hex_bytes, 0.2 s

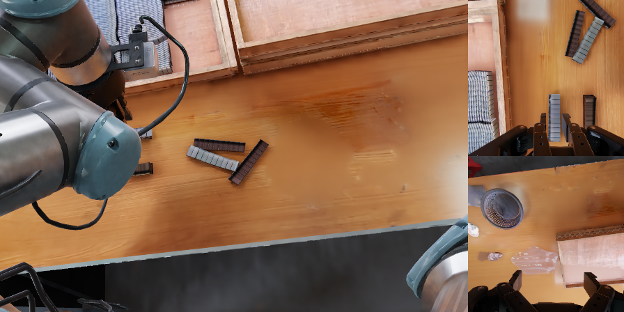R 379 301 353, 1 88 48, -100 0 2, 88. L -232 672 353, 0 100 0, 10 0 -99, 26. Camera 713, -8 91 40, 100 9 0

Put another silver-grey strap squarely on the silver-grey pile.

8008008008008008000007F07FF848800800800B41
